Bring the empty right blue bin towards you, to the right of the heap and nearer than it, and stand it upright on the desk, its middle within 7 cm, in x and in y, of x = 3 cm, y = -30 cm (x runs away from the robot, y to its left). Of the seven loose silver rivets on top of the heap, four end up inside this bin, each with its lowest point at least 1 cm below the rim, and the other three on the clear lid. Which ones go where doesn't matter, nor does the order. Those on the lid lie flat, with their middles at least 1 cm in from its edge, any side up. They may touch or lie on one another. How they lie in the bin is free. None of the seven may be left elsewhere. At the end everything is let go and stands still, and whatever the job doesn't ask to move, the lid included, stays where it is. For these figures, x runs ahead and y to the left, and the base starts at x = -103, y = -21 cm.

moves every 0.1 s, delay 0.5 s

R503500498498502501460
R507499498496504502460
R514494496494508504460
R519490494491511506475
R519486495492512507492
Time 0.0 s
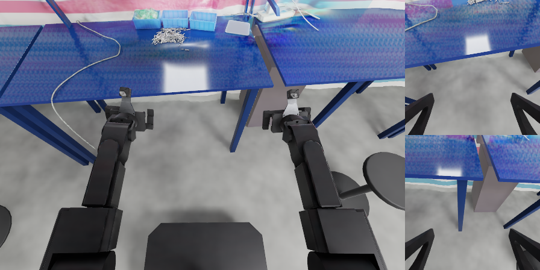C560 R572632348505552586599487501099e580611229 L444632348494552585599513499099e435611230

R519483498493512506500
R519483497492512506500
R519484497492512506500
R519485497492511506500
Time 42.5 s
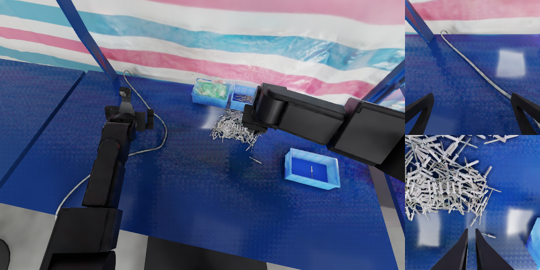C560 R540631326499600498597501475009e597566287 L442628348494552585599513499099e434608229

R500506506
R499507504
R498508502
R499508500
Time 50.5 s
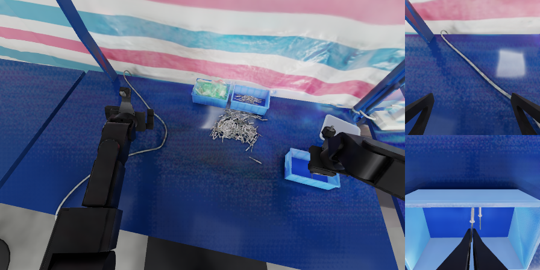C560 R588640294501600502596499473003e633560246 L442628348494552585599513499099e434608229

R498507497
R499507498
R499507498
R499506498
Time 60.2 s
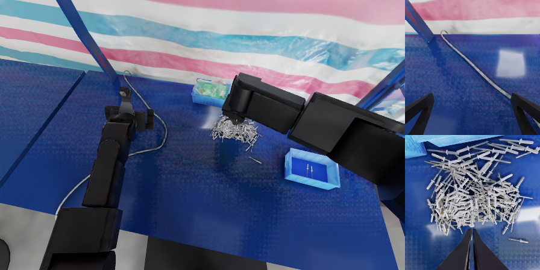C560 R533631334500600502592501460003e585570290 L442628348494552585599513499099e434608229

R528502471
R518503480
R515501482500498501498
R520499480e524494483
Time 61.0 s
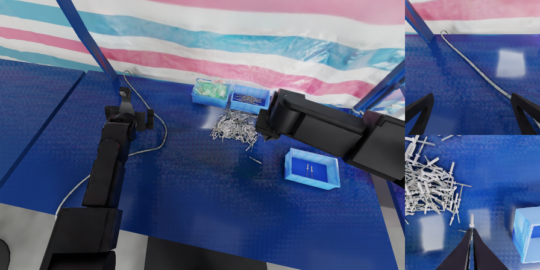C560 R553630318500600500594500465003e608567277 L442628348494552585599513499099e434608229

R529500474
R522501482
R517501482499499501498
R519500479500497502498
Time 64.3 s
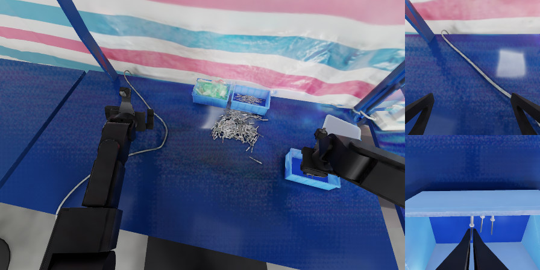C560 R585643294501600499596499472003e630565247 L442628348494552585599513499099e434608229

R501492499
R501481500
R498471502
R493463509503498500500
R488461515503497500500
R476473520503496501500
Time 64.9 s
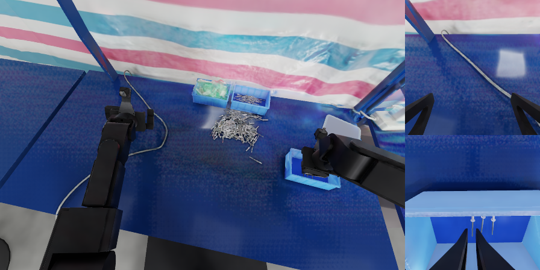C560 R585643294500600499596499471010e631564247 L442628348494552585599513499099e434608229

R471483523503497500500
R474492516502497501500
R473496517501497501500
R475499519
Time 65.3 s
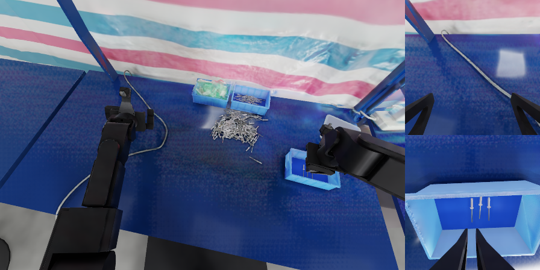C560 R583633295500600497595499470010e631562250 L442628348494552585599513499099e434608229

R471498528
R468499527
R472500526
R472500526
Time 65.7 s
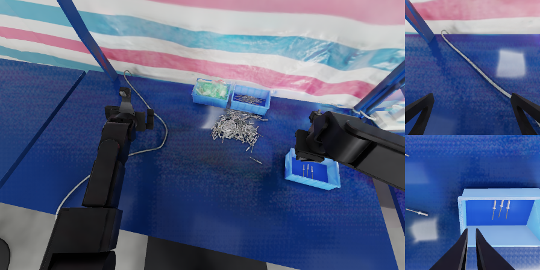C560 R574629300500600498596500472010e625563260 L442628348494552585599513499099e434608229

R471499526501499499500
R472499527
R472499527
R473499527502499499500
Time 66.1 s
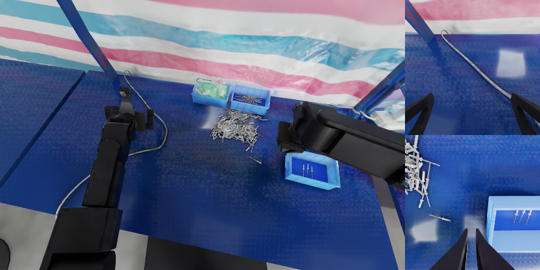C560 R562630309499600499596500472010e616565270 L442628348494552585599513499099e434608229

R473499527
R474499526e472492525
R474499526e471490525
R478497525
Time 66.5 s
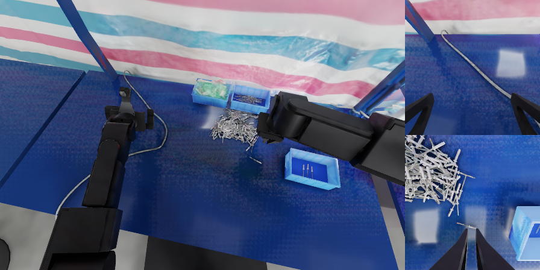C560 R549630318499600499596500473010e605567280 L442628348494552585599513499099e434608229

R484498519
R488502515
R492504514
R494502510
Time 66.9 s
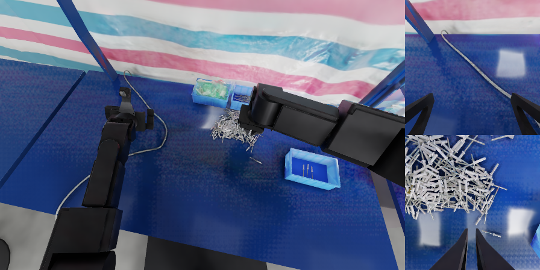C560 R537631326499600499597501474010e594567287 L442628348494552585599513499099e434608229

R497503508
R499505507
R499506505
R498506503
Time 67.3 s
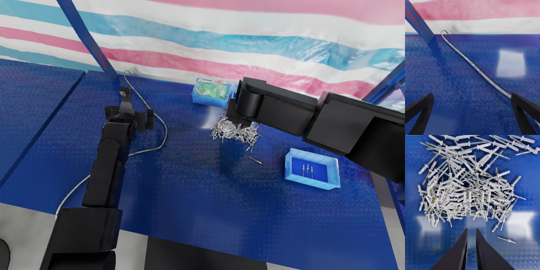C560 R531633331500600499597500474010e587567292 L442628348494552585599513499099e434608229

R498506502
R499508500
R500507500
R500507499
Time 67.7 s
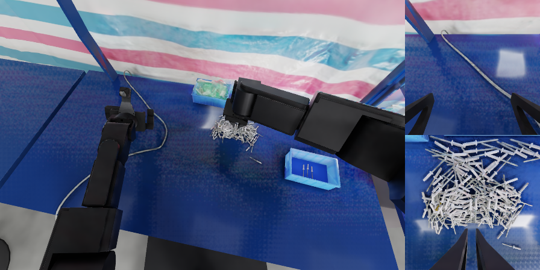C560 R530634334501600500597499474010e584568292 L442628348494552585599513499099e434608229

R500504500
hold
hold
hold
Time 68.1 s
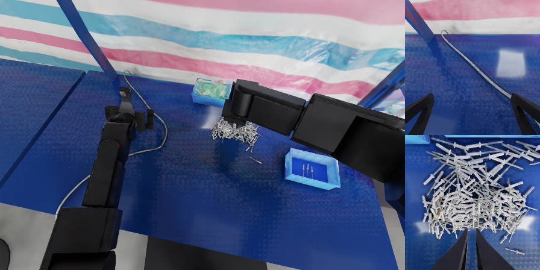C560 R530637334501600501597499474010e583569292 L442628348494552585599513499099e434608229

R499502500500499501500
R498505500
R500508498
R500510497
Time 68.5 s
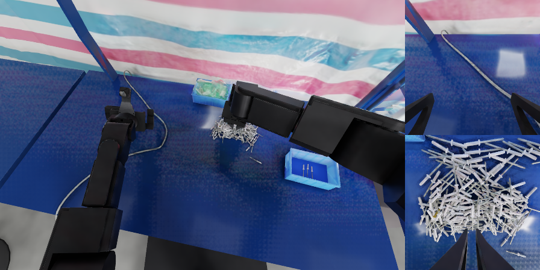C560 R530638334501600500597499474010e582570292 L442628348494552585599513499099e434608229

R500509498
R500508499
R500507499
R500506499
R499505498
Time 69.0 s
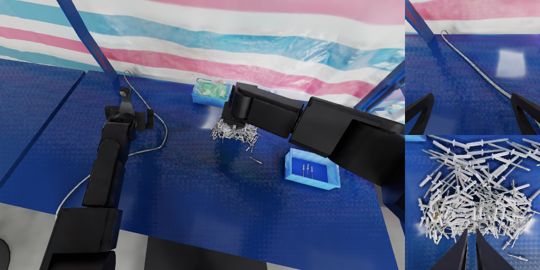C560 R530640334500600501597500475010e582571291 L442628348494552585599513499099e434608229

R499505498
R500505497
R500506496
R500506496499500500490
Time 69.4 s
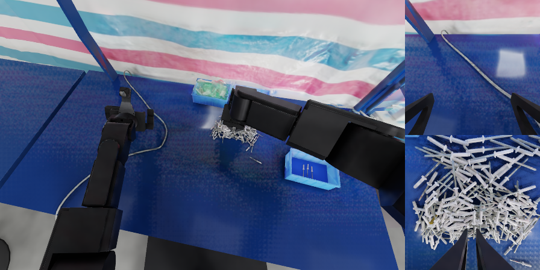C560 R530643334500600501597500475010e581572290 L442628348494552585599513499099e434608229

R500506495499499500490
R499505495
R500505495
R500500495
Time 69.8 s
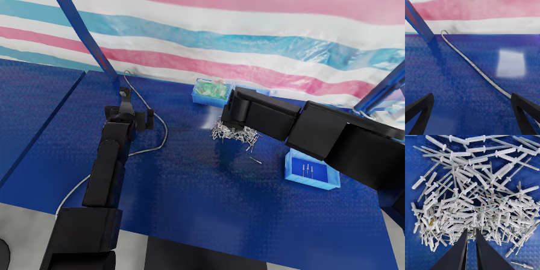C560 R529643334500600501597500475010e581572290 L442628348494552585599513499099e434608229

R500494495
R500486498
R499478502
R500472506
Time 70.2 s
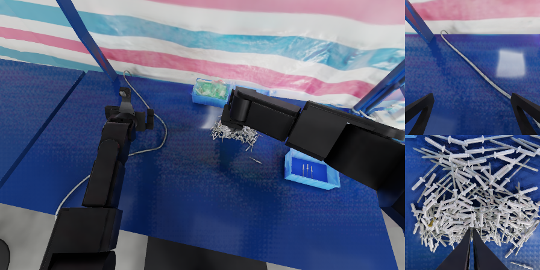C560 R530643334500600501597501475003e581572290 L442628348494552585599513499099e434608229

R503469508
R504480505
R502490502
R503496500
R503496500
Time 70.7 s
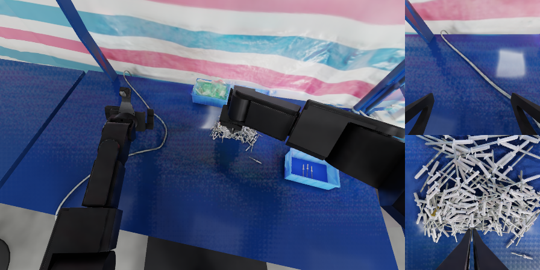C560 R528638333499600499597500474003e582571291 L442628348494552585599513499099e434608229

R504496501
R503496501
R503496502
R501497502
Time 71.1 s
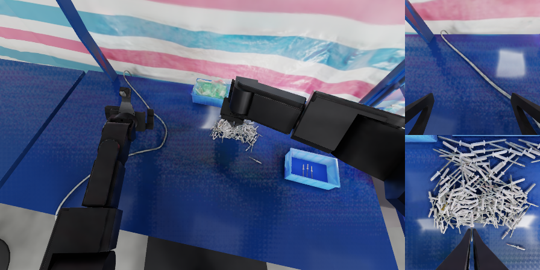C560 R528634334499600500597501475003e583568293 L442628348494552585599513499099e434608229

hold
hold
hold
R504500498
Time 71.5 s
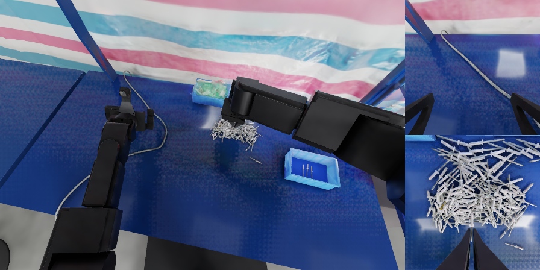C560 R529633334499600500597501475003e583567293 L442628348494552585599513499099e434608229

R507500495
R517499487
R523500480499501500498
R528501475
R527504471
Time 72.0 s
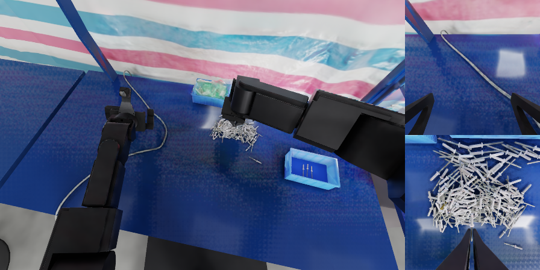C560 R529633334499600501597501476003e585567292 L442628348494552585599513499099e434608229

R526502472
R526501473
R527499474
R528500473500501501498
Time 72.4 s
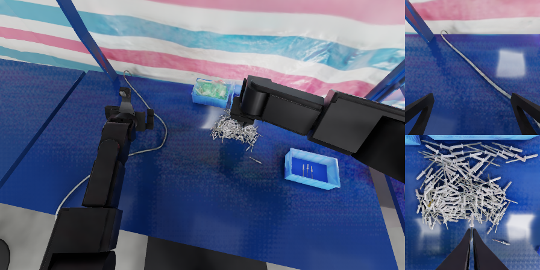C560 R538631329500600501597500474003e593565289 L442628348494552585599513499099e434608229

R518501481
R517501481
R521499479
R530500474
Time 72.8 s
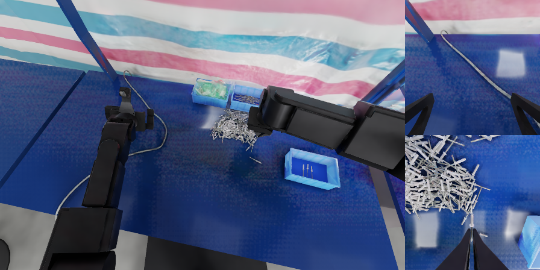C560 R550630320500600500597500475003e605565282 L442628348494552585599513499099e434608229

R522502480
R518501481499501500498
R521499479
R529499474
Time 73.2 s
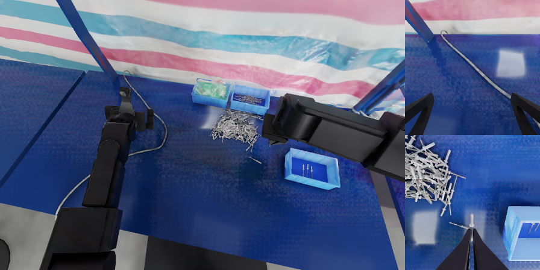C560 R558629313500600501597500474003e614564274 L441628348494552585599513499099e434608229

R531504474
R526507477
R518516481
R514521486
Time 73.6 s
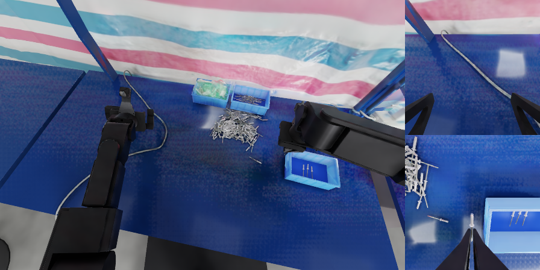C560 R568628306500600500597500474003e623561265 L441628348494552585599513499099e434608229

R507518491e500511486
R508518495499503499498e498512490
R506519499500503499498
R504520498
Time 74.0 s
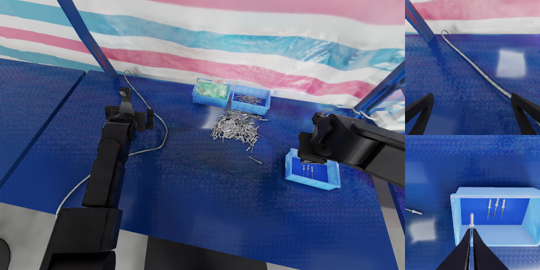C560 R579630298500600501597500474003e630559255 L442628348494552585599513499099e434608229

R501519498
R499516498
R499515498
R499514498
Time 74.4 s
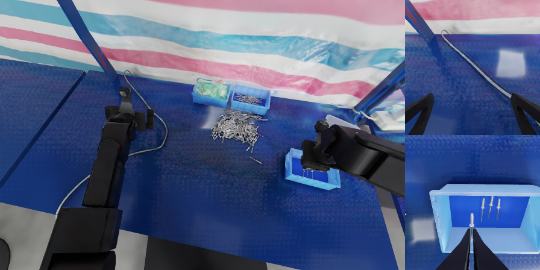C560 R581635296500600501596500474003e631561251 L442628348494552585599513499099e434608229

R499515498
R500515497
R500512497
R499509497
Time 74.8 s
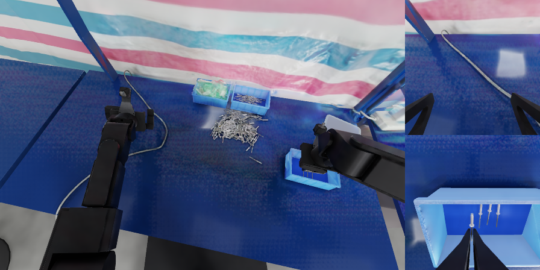C560 R582639296501600501596499473003e630563250 L442628348494552585599513499099e434608229

R498507498
R498507498
R499507498
R500506498
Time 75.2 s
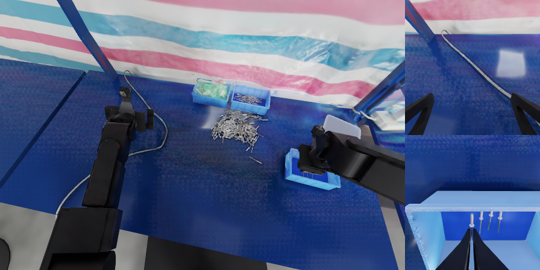C560 R582641296501600501596499473003e630564250 L442628348494552585599513499099e434608229

R500503499
hold
hold
hold
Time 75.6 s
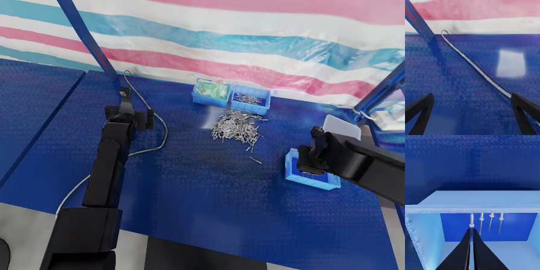C560 R581642295501600500596500473003e629565250 L442628348494552585599513499099e434608229

hold
hold
R500500500500500500514
R500500500500500500508
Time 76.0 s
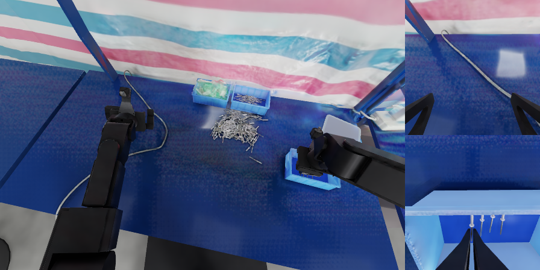C560 R581643295500600500596500472003e629565250 L442628348494552585599513499099e434608229

R500495500500500500506
R500491500
R500479502
R498468504
R493461512503498501500
R488463516503498500500
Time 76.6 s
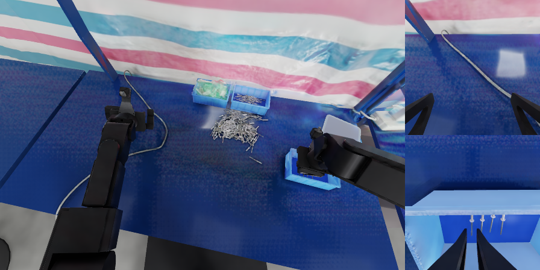C560 R582643295501600500596499472012e629565250 L442628348494552585599513499099e434608229

R477476520502497500500
R470486524502497501500
R471494520502497501500
R476498521
